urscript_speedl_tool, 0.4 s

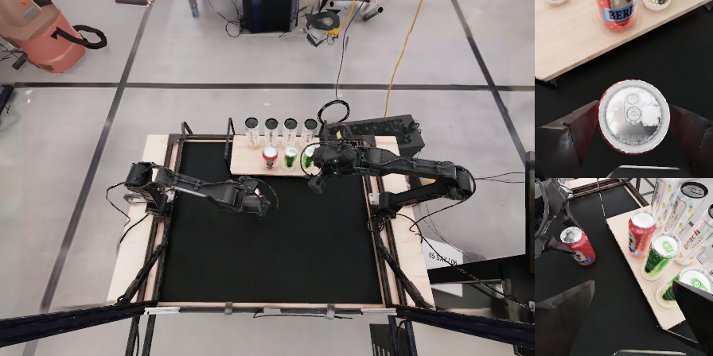R 148 802 391, -62 71 32, 45 -1 89, 79. L -63 929 335, 29 82 49, 85 1 -52, 66. Camera 1032, 0 92 40, 100 0 0

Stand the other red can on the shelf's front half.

speedl(in_tool([-0.171, -0.028, -0.170, 0.12, 0.72, -0.12]), a=5) # right
rq_move(0) # right
speedl(in_tool([0.063, -0.001, -0.092, 0.00, 0.00, 0.00]), a=5) # left
rq_move(92) # left
